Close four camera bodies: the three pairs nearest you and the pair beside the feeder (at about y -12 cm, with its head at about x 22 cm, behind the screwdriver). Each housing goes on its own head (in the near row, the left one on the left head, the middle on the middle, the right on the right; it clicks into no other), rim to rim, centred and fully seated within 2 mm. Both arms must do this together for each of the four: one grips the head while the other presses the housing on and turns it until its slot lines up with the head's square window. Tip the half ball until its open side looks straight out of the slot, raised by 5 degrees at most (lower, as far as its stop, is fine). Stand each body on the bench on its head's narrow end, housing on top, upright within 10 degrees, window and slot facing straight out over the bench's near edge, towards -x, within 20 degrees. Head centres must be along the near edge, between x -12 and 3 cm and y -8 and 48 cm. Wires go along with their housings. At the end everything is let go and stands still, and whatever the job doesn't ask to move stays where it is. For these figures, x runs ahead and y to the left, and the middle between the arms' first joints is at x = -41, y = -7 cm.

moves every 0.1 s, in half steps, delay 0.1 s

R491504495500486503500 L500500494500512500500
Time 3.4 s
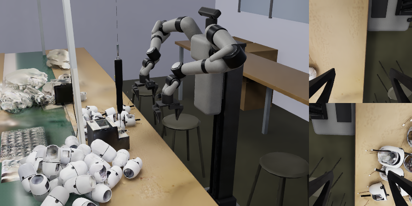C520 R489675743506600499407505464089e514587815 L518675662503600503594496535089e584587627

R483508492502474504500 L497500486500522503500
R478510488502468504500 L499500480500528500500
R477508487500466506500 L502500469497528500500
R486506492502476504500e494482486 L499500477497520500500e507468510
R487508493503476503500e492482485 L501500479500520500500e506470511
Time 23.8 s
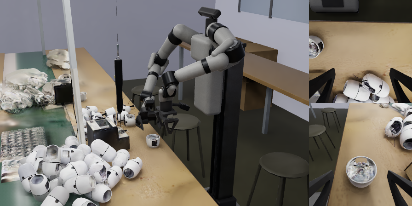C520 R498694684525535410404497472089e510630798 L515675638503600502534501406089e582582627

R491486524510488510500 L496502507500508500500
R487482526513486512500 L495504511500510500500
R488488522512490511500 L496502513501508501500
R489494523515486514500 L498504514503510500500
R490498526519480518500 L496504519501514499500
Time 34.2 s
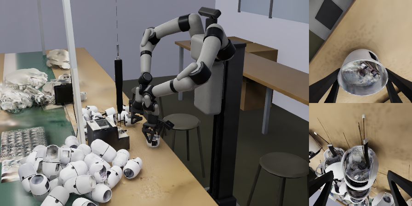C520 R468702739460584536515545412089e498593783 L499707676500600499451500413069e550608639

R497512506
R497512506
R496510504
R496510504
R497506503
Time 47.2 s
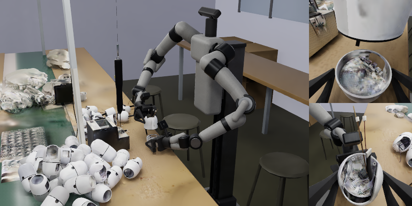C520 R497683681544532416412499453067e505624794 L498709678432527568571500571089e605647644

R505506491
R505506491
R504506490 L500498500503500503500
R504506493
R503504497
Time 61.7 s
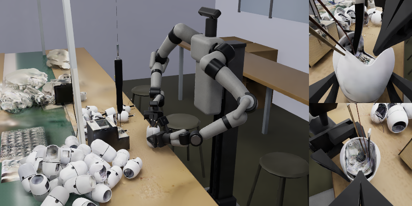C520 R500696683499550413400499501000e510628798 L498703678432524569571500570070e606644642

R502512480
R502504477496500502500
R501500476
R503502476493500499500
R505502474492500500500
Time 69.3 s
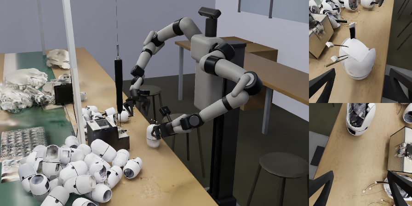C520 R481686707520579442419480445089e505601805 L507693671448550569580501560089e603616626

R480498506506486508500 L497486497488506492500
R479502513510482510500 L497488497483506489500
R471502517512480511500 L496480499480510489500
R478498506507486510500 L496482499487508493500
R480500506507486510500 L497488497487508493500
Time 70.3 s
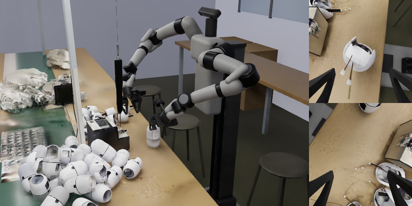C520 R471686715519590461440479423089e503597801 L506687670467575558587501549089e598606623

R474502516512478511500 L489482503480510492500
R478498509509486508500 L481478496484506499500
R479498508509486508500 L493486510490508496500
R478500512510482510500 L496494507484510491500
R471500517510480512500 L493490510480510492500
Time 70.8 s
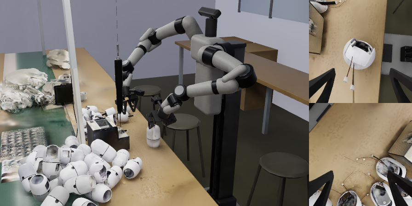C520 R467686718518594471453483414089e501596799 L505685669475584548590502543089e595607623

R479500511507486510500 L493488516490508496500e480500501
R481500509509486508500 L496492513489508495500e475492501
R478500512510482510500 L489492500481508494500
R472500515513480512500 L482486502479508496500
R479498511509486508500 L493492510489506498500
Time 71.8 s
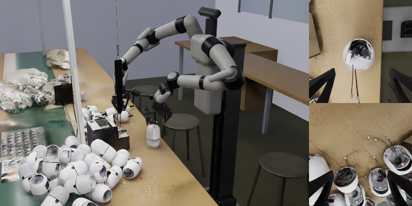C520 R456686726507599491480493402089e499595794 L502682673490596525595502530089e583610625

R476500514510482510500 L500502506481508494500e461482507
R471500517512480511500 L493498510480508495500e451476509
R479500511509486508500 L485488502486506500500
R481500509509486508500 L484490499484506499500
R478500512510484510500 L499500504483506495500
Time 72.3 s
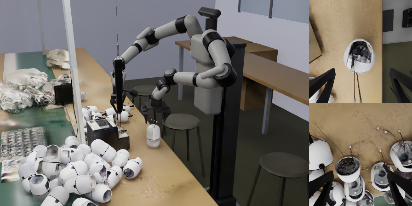C520 R452687730501600499492499400089e498595792 L502682675495599512597502523089e575607627

R475500515512482511500 L498502511483508495500
R479498511509484508500 L490496507484508499500
R482500508507486507500 L494498503486506498500e464478513
R480502506506488508500 L499500504486506498500e466476512
R483502506506488508500 L494498503487504499500
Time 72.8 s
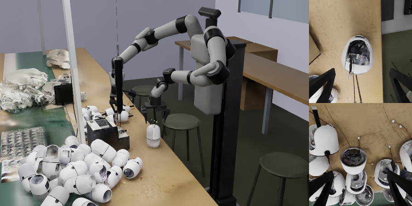C520 R447687733494600507504507400089e497595790 L502683677500600500599500517089e567605629

R485502505504490507500 L490496505489504500500
R486502503504490504500 L496498502490504499500
R487502502504492504500 L500500503491504497500
R489500500503492506500 L499500501491504497500
R490502499502494504500 L499502501493502499500
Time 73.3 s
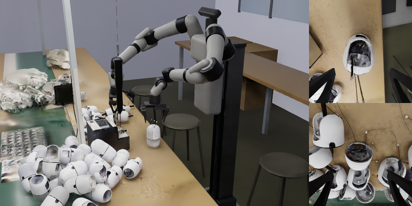C520 R444687736489599511511512401089e497595789 L501683678500600492599501513089e561602632

R493506499 L499500501493502499500
R496510499501496501500 L500502500493502499500
R496510499 L500500500493502499500
R497512497 L500500500493502499500
R499514499500496500500 L500500500493502499500
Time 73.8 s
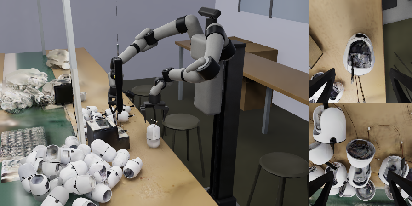C520 R443688736486598512513514402089e497595788 L501683679501599487599501511089e558601633

R497514500 L499500499493502499500
R497512500501496501500 L500502500493502499500
R497512500 L500502500493502499500
R497512497 L500500500494502497500
R500510497
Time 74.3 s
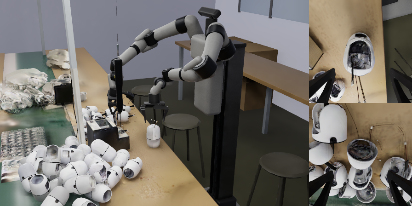C520 R442690737485598513514515402089e496596788 L501683679501598482600500509089e555600635

R500506497
R501502496
R501502496 L503502497
R500502494
R500504497
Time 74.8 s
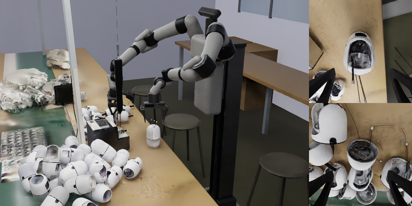C520 R442691737485598513514515402089e496597787 L501683679502598481600500508089e554600636

R501502496
hold
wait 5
R497512500506504503500 L499508499499504501500
R499524499511510502500 L496514496499510501500
R500526497513512504500 L496514496500510500500
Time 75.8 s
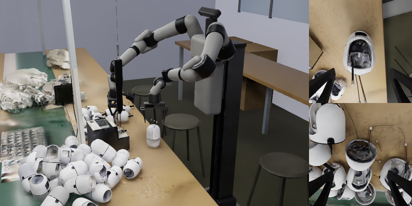C520 R441692737485598515514517402089e496598786 L501684678502598480600500508089e554600636

R504528498510510501500 L494512497501508501500
R501528501507508501500 L496514499501508501500
R502528504507508501500 L497516497500508500500
R500524503509508503500 L497516494500506500500
R499516504507506501500 L499512499
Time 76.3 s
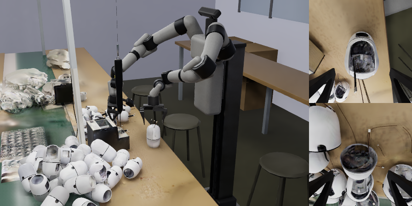C520 R441698736485597521507522403089e495602783 L500686678500598479600500502089e554601636

R500516506 L499512501
R497516509 L497514500
R499518510 L497516500501504501500
R499516504 L499516501
R499512501 L499514501
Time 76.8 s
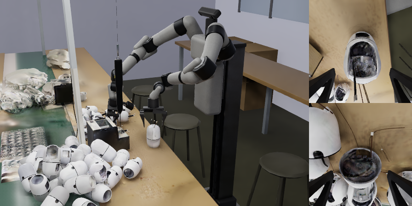C520 R441703738485596525505526404089e495605781 L500689677500598479600500500089e555602636

R499510501 L500512500
R499508501 L500512500
R499510501 L499512501501504501500
R499508501 L499512501
R499510501 L499512501
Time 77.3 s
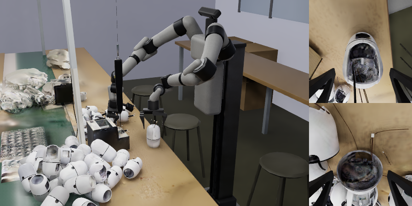C520 R441705738485596525505526404089e495606780 L500691676500598479600500500089e555603636

R499510501 L500514500
R499508501 L500512500
R500508500 L500512503
R497506500 L499512501
R499508501 L499514501
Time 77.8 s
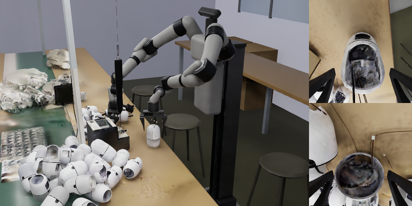C520 R441707739485596525505526404089e495608780 L500694675500598479600500500089e555605636

R499508501 L499512501
R499508501 L497512503
R499504501 L497508506
L497504506
L496502507
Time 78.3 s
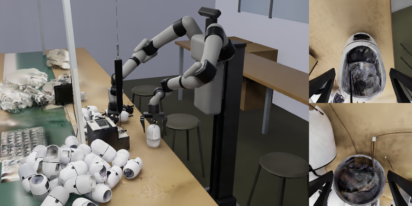C520 R441709739485596525504526404089e495608779 L500696675500598479600500500089e555606636

L496502507
L497502506
L496502504
hold
hold
hold
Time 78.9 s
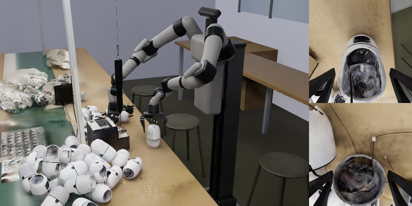C520 R441709739485596525504526404089e495608779 L500696675500598479600500499089e555606636

hold
R500500497500500500493 L500500500500500500493
R499500499500500500493 L500500500500500500493
R500500500500500500486 L500500500500500500486
R500500500500500500486 L500500500500500500486
R500500500500500500486 L500500500500500500486
R500500500500500500486 L500500500500500500486
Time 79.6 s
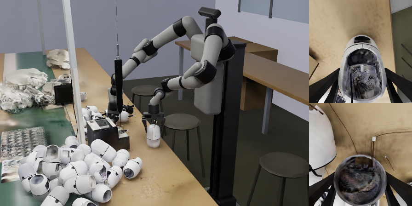C520 R441709739485596525504526404070e495608779 L500696675500598479600500498069e555606636

R500500500500500500493 L500500500500500500486
R500500500500500500493 L500500500500500500486
R500500500500500500493 L500500500500500500493
L500500500500500500493
R503492497 L500492500500500500493
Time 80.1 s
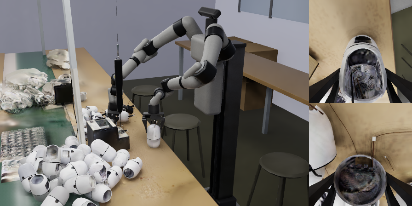C520 R441709739485596525504526404069e495608780 L500696675500598479600500498068e555606636

R505482494 L500486500
R508474491 L500482500
R501468499 L499476501
R497474503 L499480499
R501474501 L500480500
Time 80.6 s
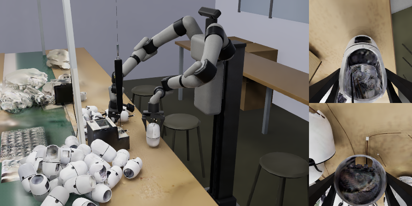C520 R442705736485596524506525403069e495606781 L499694676498598479600501498068e556605635

R504472501 L503482500
R503466500 L501478501
R501466501 L501480499
R503468500 L503482494501502499490
R506470500500504500490 L503484491
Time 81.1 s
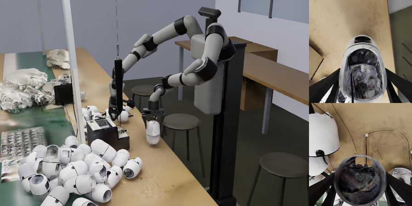C520 R444698735485596524505525403069e495602783 L500691676498598480600501497068e556602635

R506468500 L504484487499504499490
R504468501500504497490 L502484489
R504468501 L504484490500506500490
R503476503 L505490494
R511480494497506494490 L505488489501506499490
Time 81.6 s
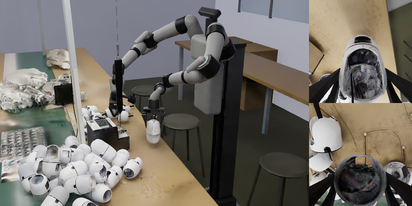C520 R445692733487596523504523403069e496598784 L500689673498598479600501494068e559599633

R519486491491512489490 L505488483501508499490
R522486488490514488490 L505484474500508500490
R515488492493514490490 L502484477499506501490
R515496492494512489490 L504488479499508501490
R517498491493512488490 L502492477500510500490
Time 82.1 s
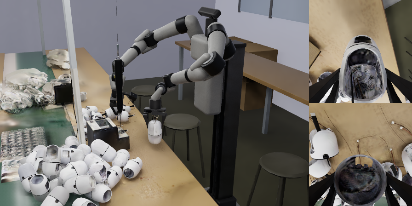C520 R449689730496599517498517401069e496597786 L502687668498598479599499488068e563596631

R519500491493512488490 L506494470500512500490
R520504494493514488490 L503494467500512503490
R513502498496510493490 L501492473500506503490
R513502498494510492490 L501494473499506501490
R517502494494512489490 L499492472499510501490
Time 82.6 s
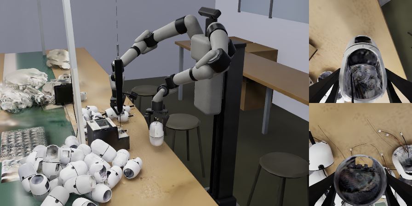C520 R453689727506599509490509401069e496598787 L504687663497598481598499478067e569592630

R519504491493512488490 L502494463497512503490
R518504489491512489490 L501494460497510503490
R514502494493510490490 L500494470499508501490
R514502494493510490490 L500494470499508501490
R517500488491512489490 L499492469497510503490
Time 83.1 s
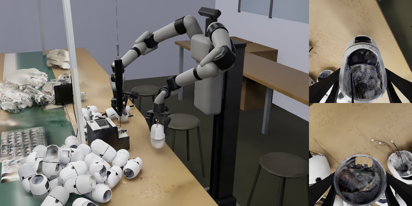C520 R457689724515599502483504402069e496600788 L505688657495598482595499469067e573589629

R518502487490514488490 L500492462497510503490
R518502487490512488490 L500494462499510501490
R514502491493510490490 L499494469499508501490
R514502491493510490490 L498492470497508503490
R517502488490512490490 L500492470497510503490
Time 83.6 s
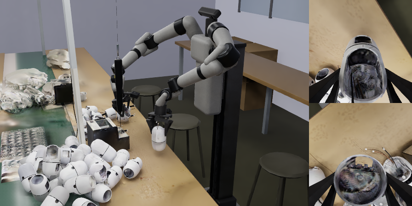C520 R461690721524597493474499403069e497602789 L506688650493598482592499460067e577586628

R518502487490512490490 L500492465499510501490
R519502488491512489490 L501494460499510501490
R514500491493510490490 L498492470497508503490
R514500488493510490490 L499492472497508503490
R515500487491512489490 L499492472499510501490
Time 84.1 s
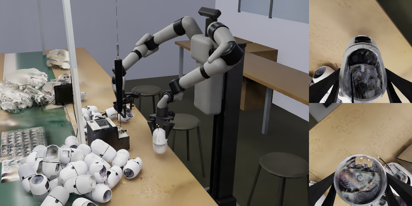C520 R465690718530594484466494406069e497603790 L507688644491598483588499452067e580584628

R519502485490512488490 L502494463499510501490
R519502488490512488490 L500492462497510503490
R514502491493510490490 L499492472499508501490
R512500490493510490490 L499492472499508501490
R515500487491512489490 L497492468499510504490
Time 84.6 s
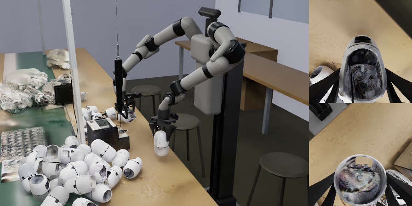C520 R469691715537589474458491410069e498606792 L509688638490598484583499444067e582583628

R518500487490512488490 L502492463497512503490
R519502488490512488490 L502492463499510501490
R514500491493510490490 L498492473499508501490
R514500491493510490490 L496492472497508503490
R514500488491512489490 L500494470499510501490
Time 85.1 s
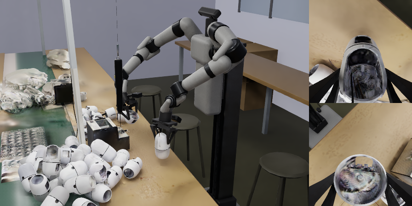C520 R472691712542584464449488414069e499608793 L510688631488598485577500437067e583582628

R518502487490514488490 L502494463499510501490
R518502487491512489490 L503494462499510501490
R514500491494510492490 L502494474499508501490
R514500491493510490490 L502496474499508501490
R517500488491510489490 L501496473499512501490
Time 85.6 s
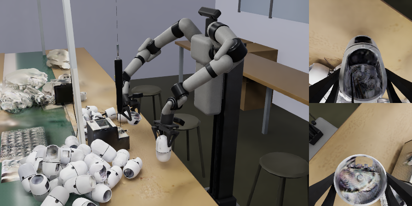C520 R476691708544577454441487420069e500610794 L511688625486598486571500430067e584581628

R519504488490512488490 L503496465499512501490
R519500485490512488490 L503496467499510501490
R514500491493510490490 L503498476500506500490
R514500491493510490490 L503498476500508500490
R514500488491510489490 L502496472500512503490
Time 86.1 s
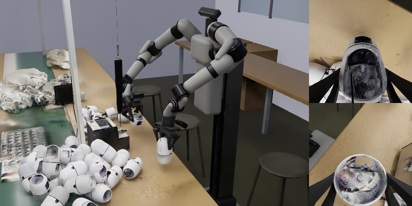C520 R480692705546570445434486427069e501613796 L512688618485598487564500424067e584581628

R518500487491512486490 L503498467499512501490
R518500487490512488490 L505498469500510500490
R514500491493510490490 L502498477500508500490
R514502491493510490490 L501498479499508501490
R517498488491510489490 L501496476499510501490
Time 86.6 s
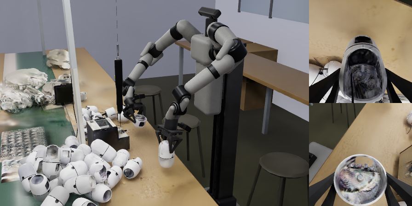C520 R483692702547561436426487434069e503616797 L514688611484598488557499418067e584582628

R519500485490512488490 L502498469500512500490
R519500488490512488490 L500498470501512501490
R515500492493508490490 L498498482501510501490
R517502491491508489490 L501500482500510500490
R516500485490510488490 L499500477499510501490
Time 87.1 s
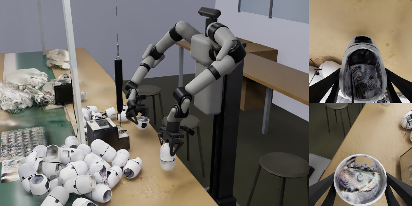C520 R487693700546553428420490441069e504619798 L515688604483598490549500413067e583583628

R521502484488512486490 L500500470499510501490
R521500484488512486490 L503500473500512500490
R515498487491508492490 L499500483501508501490
R515504487491508492490 L497502489501506501490
R516508485490510490490 L497506489500508503490
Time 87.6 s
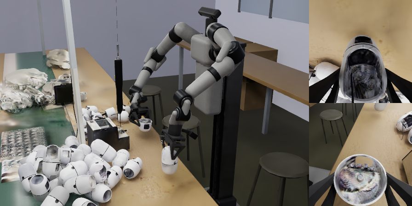C520 R490695697543544421414493449069e507624799 L517688598482598491542499409067e581584627

R521510484488510486490 L499506483499508501490
R519512485490510488490 L498506485499506501490
R509508487491508492490 L493502488
R504508490494504495490 L493502493500504503490
R500510494 L493504496
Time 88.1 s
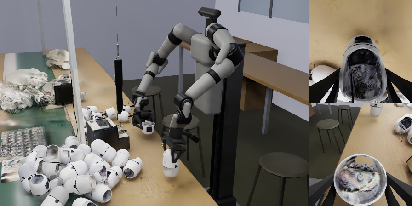C520 R494698694540535416411496456069e509629798 L518690595482598492538499407067e580586627

R501510496 L494504495
R504510496 L491504495
R504510496 L489502495500502503490
R506510497 L490502496
R507508498499500499490 L491500497
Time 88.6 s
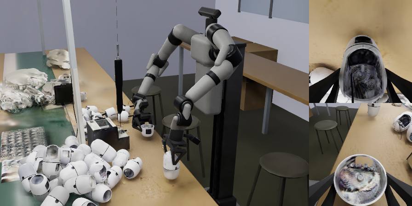C520 R493701694539534414410497457069e509632797 L518692594482598492536500407067e579587627

R507508498 L491500497500502503490
R504508498 L491500495
R503504497 L491500495
R503504497 L490502499
R503506497 L490504499
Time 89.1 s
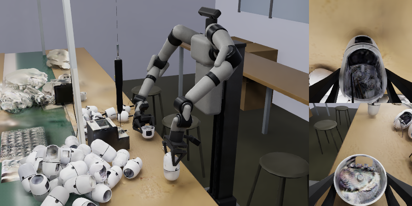C520 R493703694539534414409497458069e510633796 L518693594482598493536500407067e579588627

R504508498 L489506498
R504508498 L490506496
R504508498 L490504499497502503490
R504508498 L489504500
R507508498 L490506499
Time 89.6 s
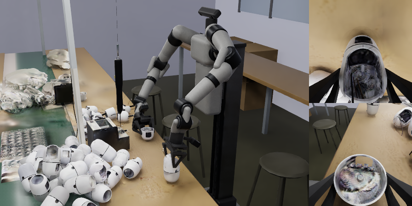C520 R493705694538534414409497458069e510635795 L518695593482598493536500407067e578589627

R507504498 L492504500
R504500498 L493500496
R504496498 L491496495
R504496498 L491496495
R504498498 L491496497
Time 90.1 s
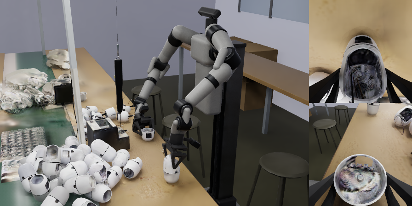C520 R493706694538534414409497458069e511636794 L518696594482598493535500406067e578590627

R504498498 L491496497
R504498498 L493498499
L494498500
L496498502
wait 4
R500498500499500499522 L499498499501500501524
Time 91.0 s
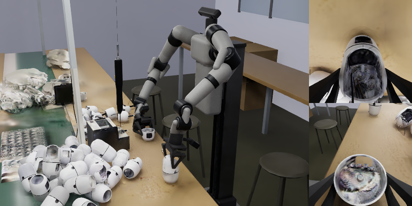C520 R494706693539533414410497457069e511636794 L518696594481598493535500406067e578590627

R500500500499500499522 L499500499501500501524
R499500499500500500517 L500500500500500500518
L503502500
L503502500
L504502501
